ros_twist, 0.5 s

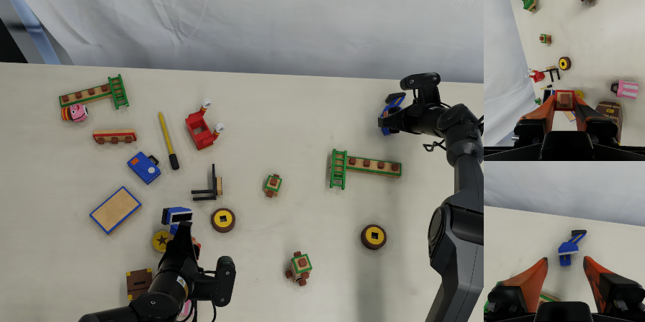R 580 -372 86, 59 18 -78, 21 -97 -6, 66. L 231 67 144, 66 -6 -75, -73 14 -66, 31. Camera -17 -42 989, 46 2 -89, 4 -100 0

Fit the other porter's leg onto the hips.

right_twist: {linear: {x: 0.011, y: -0.008, z: -0.017}, angular: {x: -0.07, y: -0.01, z: 0.09}}
right_gripper: {position: 0.068}
left_twist: {linear: {x: 0.000, y: 0.000, z: 0.000}, angular: {x: 0.00, y: 0.00, z: 0.00}}
left_gripper: {position: 0.000}
